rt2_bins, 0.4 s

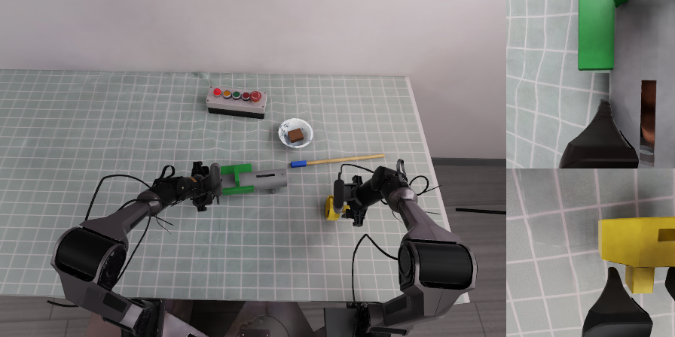R 293 -267 46, 3 17 -99, 99 -10 1, 45. L 359 138 42, 40 -29 -87, -92 -12 -38, 58. Camera 7 4 917, 42 0 -91, 2 -100 0

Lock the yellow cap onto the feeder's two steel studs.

0 128 128 126 128 128 128 140 128 128 128 128 128 128 144
